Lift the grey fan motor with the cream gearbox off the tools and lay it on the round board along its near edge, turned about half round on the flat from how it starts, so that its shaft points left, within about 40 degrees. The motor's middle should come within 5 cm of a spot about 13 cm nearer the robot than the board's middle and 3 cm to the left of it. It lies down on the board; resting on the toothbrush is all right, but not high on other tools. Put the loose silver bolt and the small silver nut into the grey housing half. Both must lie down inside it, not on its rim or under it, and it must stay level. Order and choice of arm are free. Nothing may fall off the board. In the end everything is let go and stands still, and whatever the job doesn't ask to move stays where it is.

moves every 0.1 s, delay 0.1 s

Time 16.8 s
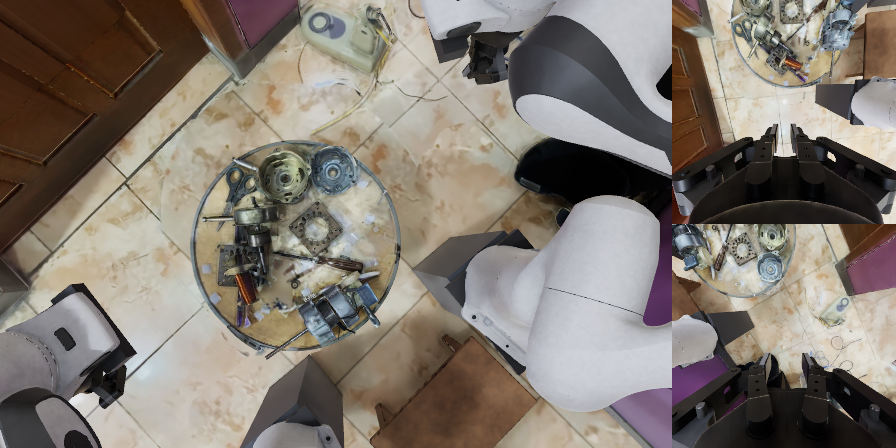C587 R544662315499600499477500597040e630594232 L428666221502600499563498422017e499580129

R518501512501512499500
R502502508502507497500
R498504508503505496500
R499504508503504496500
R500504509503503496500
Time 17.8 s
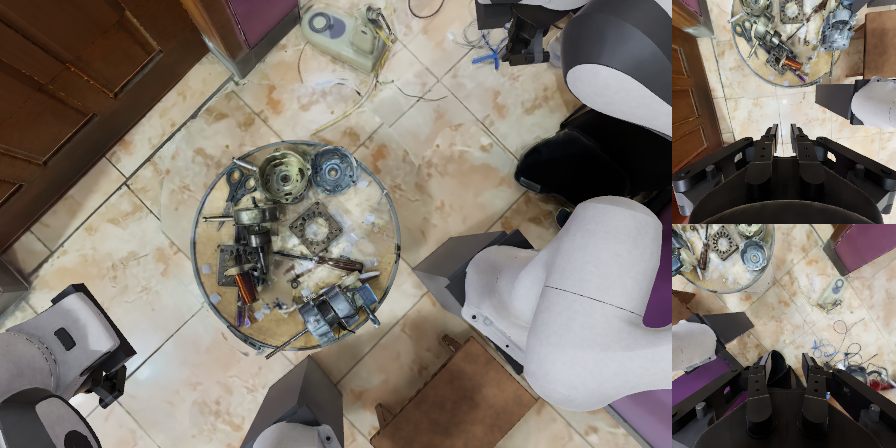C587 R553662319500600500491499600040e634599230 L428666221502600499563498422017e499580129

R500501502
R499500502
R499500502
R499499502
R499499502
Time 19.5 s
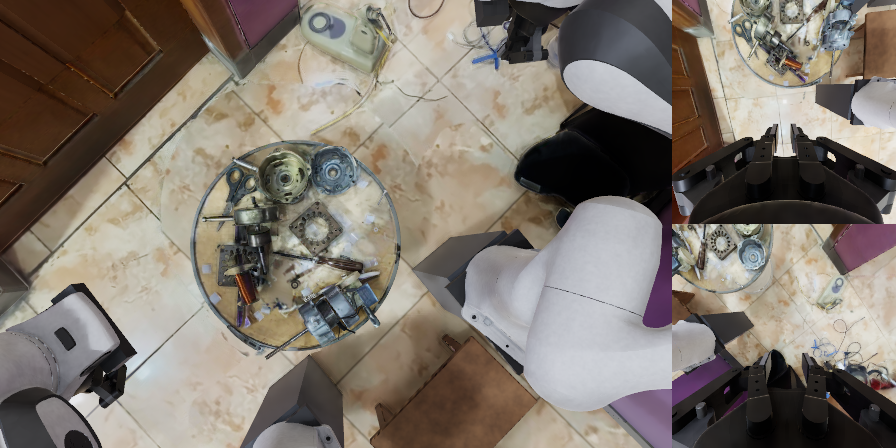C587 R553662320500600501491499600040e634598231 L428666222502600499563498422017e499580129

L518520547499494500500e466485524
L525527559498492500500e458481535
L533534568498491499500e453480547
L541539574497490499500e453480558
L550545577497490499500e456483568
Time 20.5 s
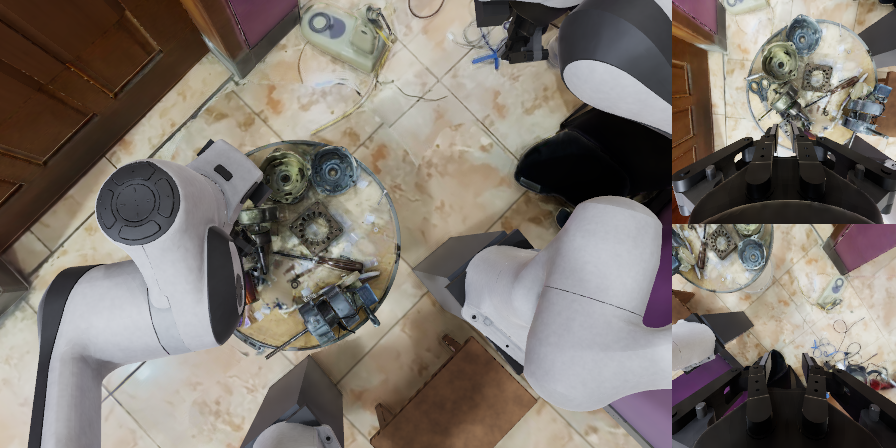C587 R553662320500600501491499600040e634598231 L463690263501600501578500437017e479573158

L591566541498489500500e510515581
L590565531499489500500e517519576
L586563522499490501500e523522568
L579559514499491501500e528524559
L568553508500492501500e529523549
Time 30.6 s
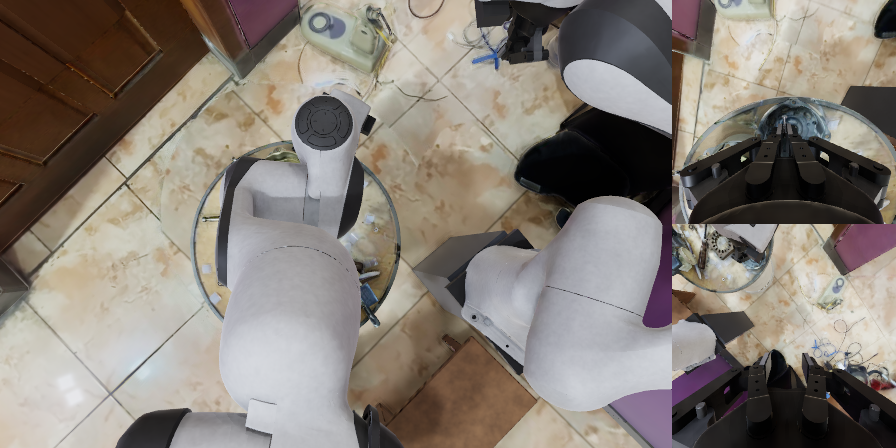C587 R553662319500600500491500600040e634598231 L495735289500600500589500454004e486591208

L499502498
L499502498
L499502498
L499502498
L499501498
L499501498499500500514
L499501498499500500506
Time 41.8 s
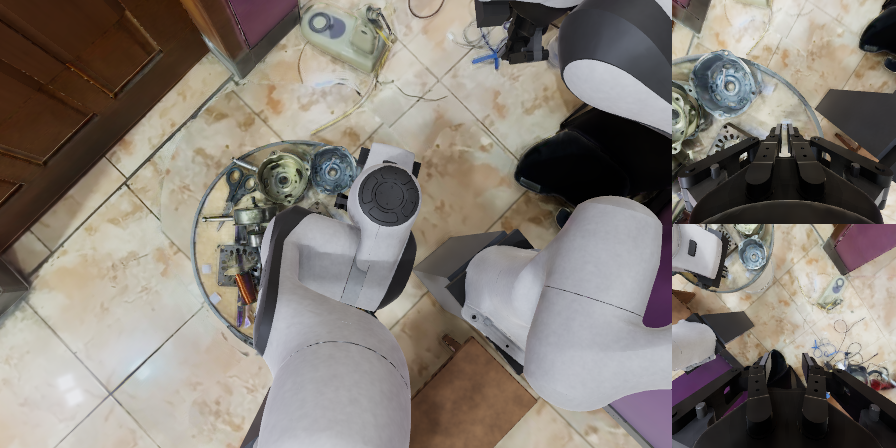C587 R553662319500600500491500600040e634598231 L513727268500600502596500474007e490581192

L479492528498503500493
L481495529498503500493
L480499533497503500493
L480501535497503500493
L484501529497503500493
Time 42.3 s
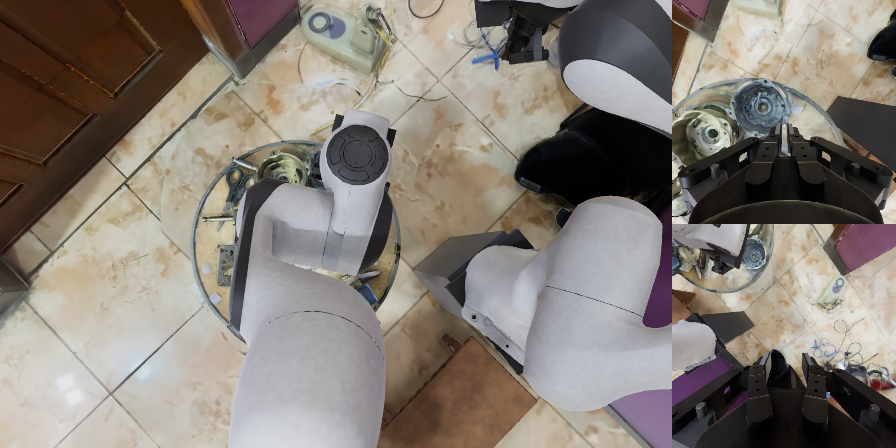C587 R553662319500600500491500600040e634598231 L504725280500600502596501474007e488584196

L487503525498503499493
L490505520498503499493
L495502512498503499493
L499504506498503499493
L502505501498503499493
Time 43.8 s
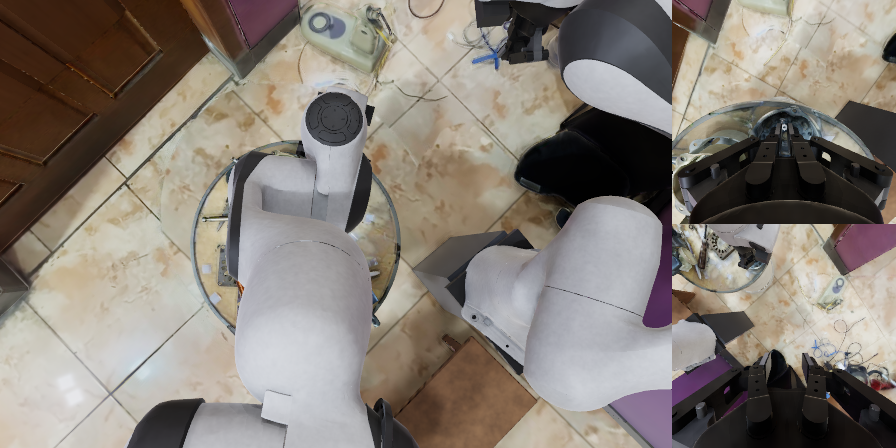C587 R553662319500600500491500600040e634598231 L497737290499600500596501473007e488592209

L505496500
L505496500
L505496500
L504497500
L503497500
L501497500
L500497500
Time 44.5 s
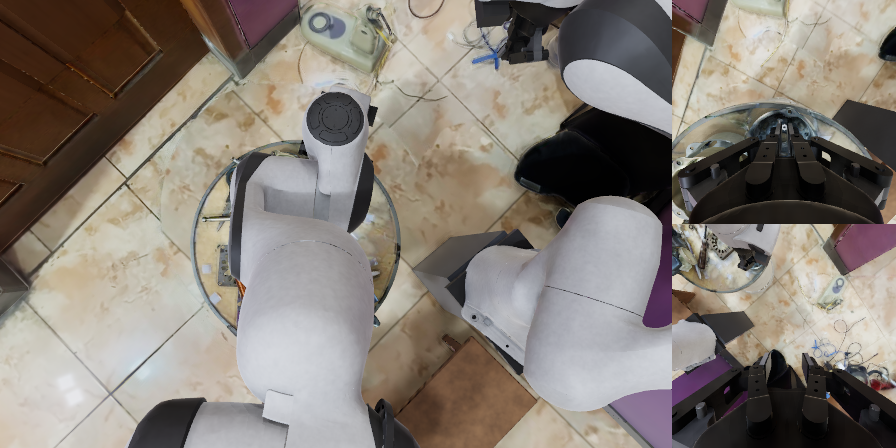C587 R553662319500600500491500600040e634598231 L499736290500600500596500471007e489592209

L499497500
L499497499
L499497499
L500498498
L500498498
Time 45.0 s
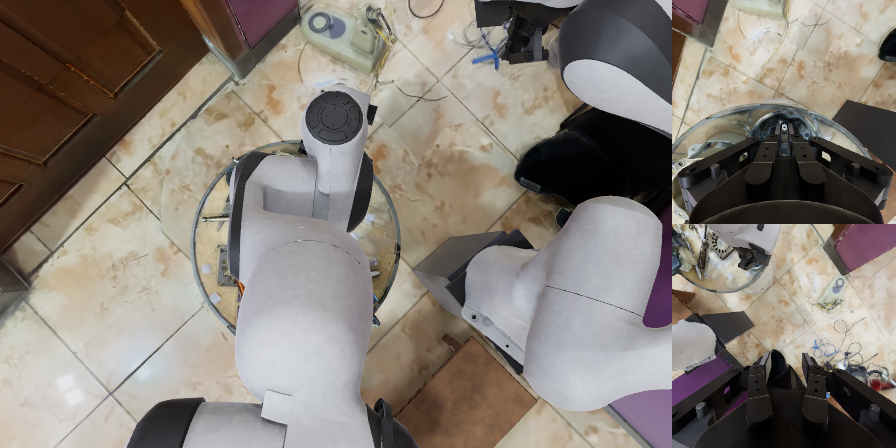C587 R553662319500600500491500600040e634598231 L498736290500600500596500471007e488592209

L500498498
L500498498
L500498498
L500498498500499500514
L500498498500499500506
L500498498500499500506
L500498498500500500495
L500499497
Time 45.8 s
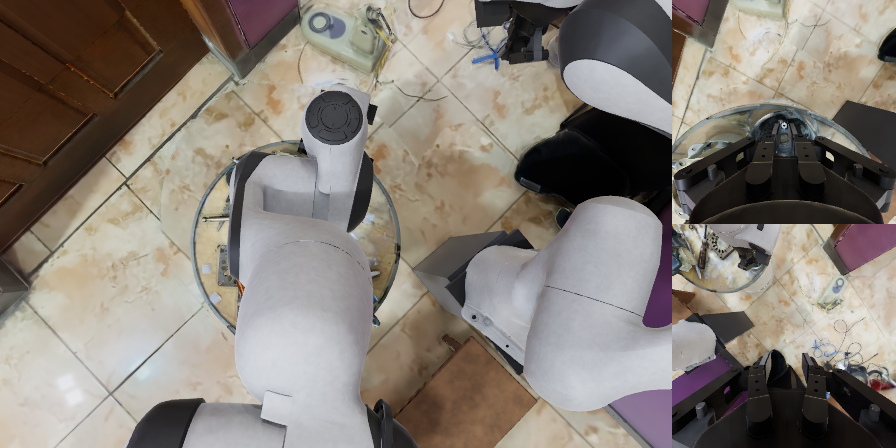C587 R553662319500600500491500600040e634598231 L499736290500600500596500471013e488592209

L500499497
L500500497
L500500498
hold
hold
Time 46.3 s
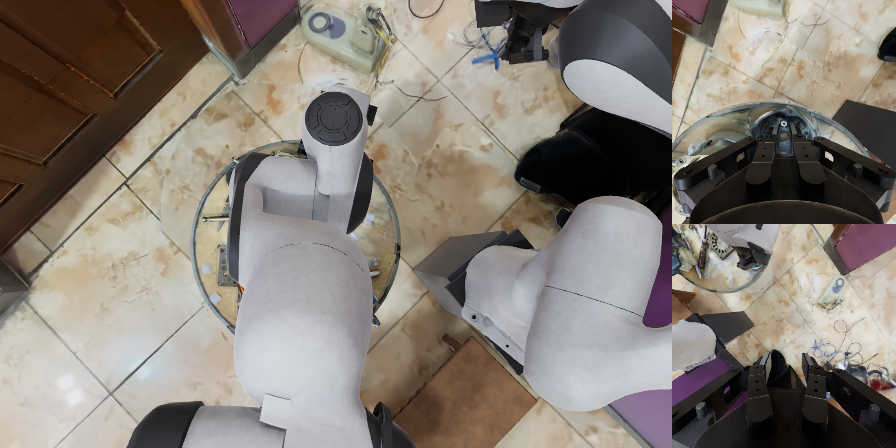C587 R553662319500600500491500600040e634598231 L498736290500600500596500471013e488591208

hold
L500489500
L500478500
L500463500
L499451500
L498443499500500501540
L497440498500500501540
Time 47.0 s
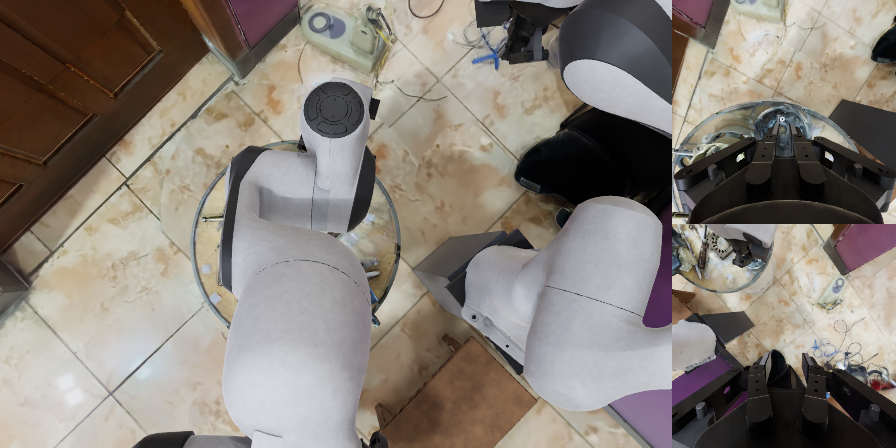C587 R553662319500600500491500600040e634598231 L499726290501600500596499471014e487588203

L496445498500500502540
L495452498501499502540
L494471499501499503540
L494487499500500503534
L494499499500500504523
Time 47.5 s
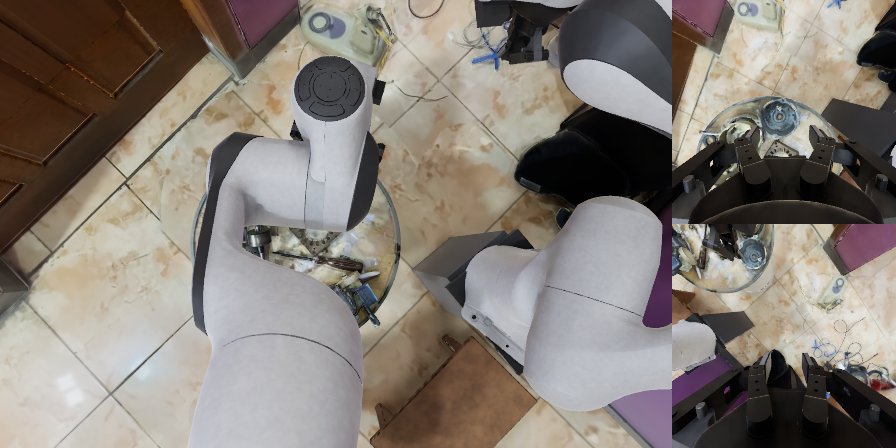C587 R553662319500600500491500600040e634598231 L500706290503600500596497471068e484580191

L494505500500500504511
L494506502500500504500
L494505503500500504500
L496503504500499503500
L498503504
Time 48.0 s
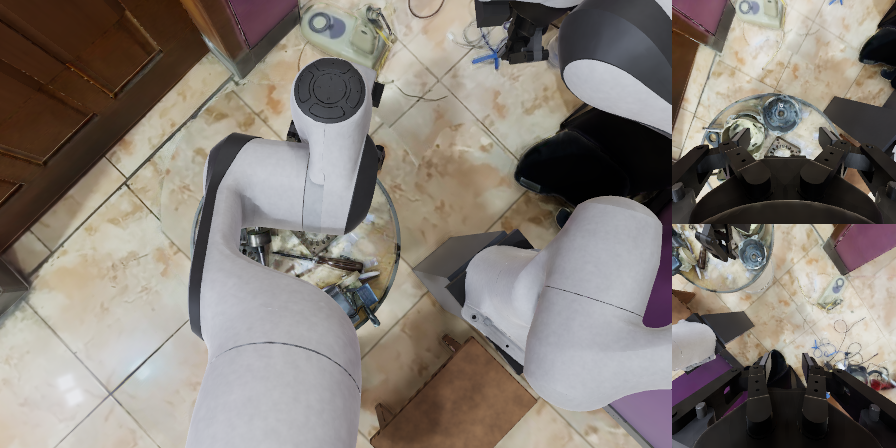C587 R553662319500600500491500600040e634598231 L499706289501600500596499471085e484580190

L500503504
L500503504
L500502504
L500501505
L500500504
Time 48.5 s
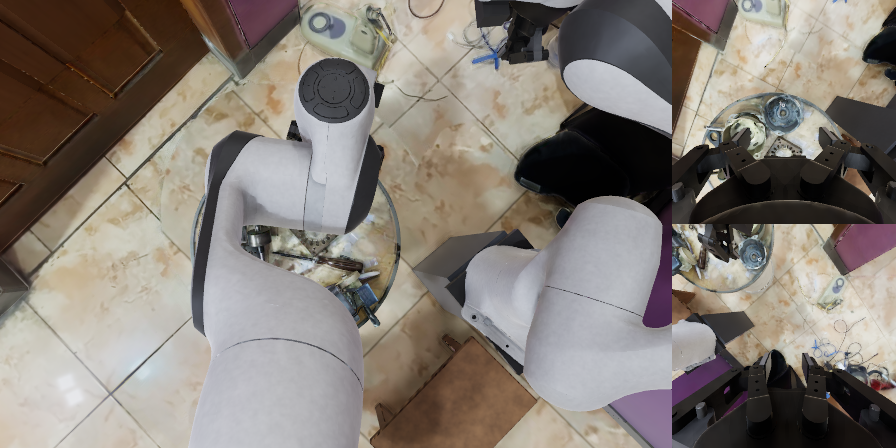C587 R553662319500600500491500600040e634598231 L498707289500600499596500471085e484580191

L500499503
hold
hold
hold
hold
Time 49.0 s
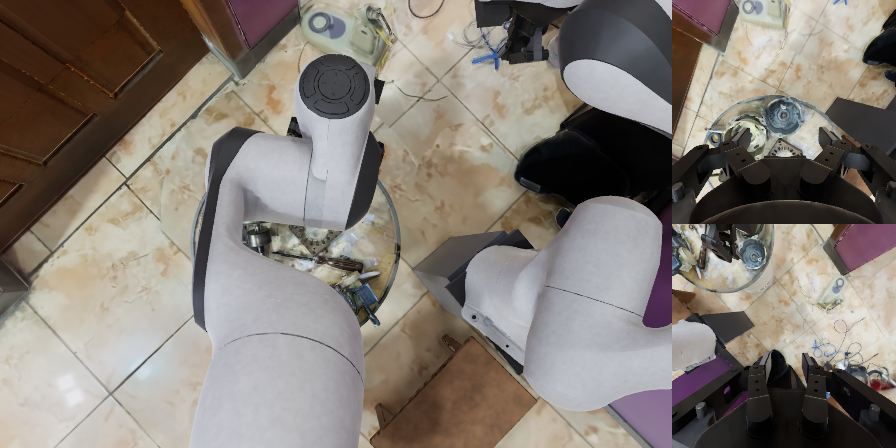C587 R553662319500600500491500600040e634598231 L499707290500600500596500471085e485581192

hold
hold
hold
hold
hold
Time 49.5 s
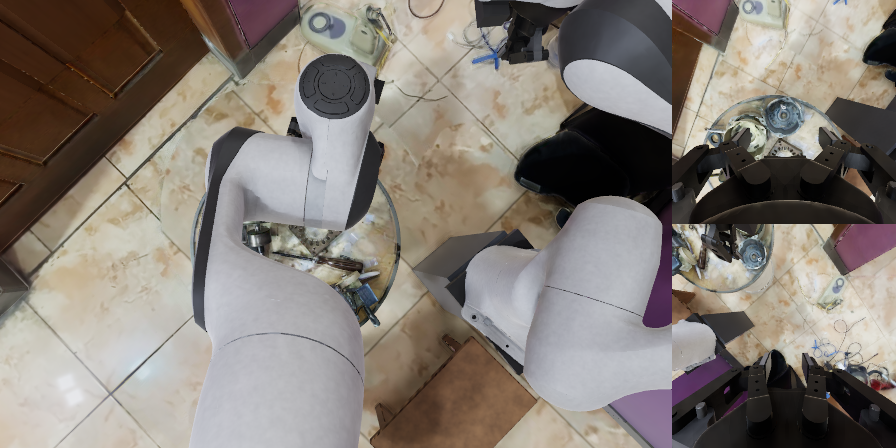C587 R553662319500600500491500600040e634598231 L499707290500600500596500471085e485581192

hold
hold
hold
hold
hold
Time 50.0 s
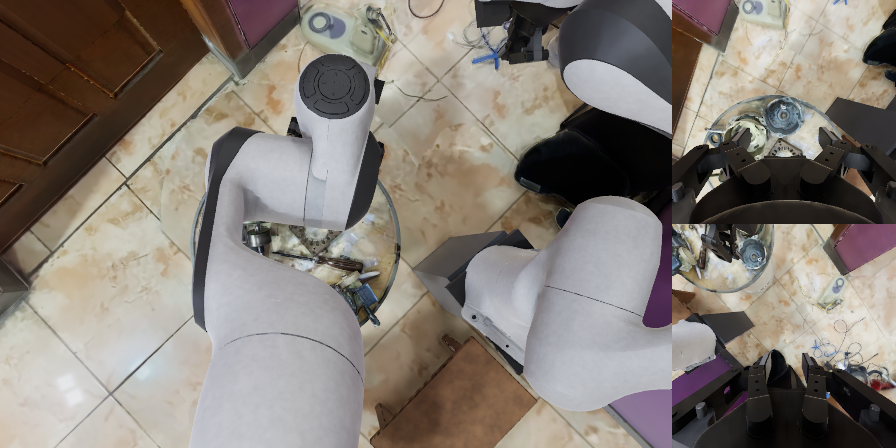C587 R553662319500600500491500600040e634598231 L499707290500600500596500471085e485581192

done
